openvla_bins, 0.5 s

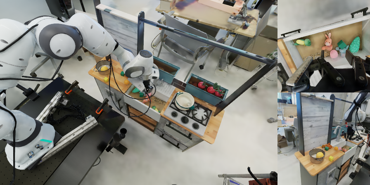R 41 -15 1003, 1 57 82, -68 -60 42, 58. Camera 926, 0 -53 -85

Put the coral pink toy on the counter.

135 138 150 125 129 132 168
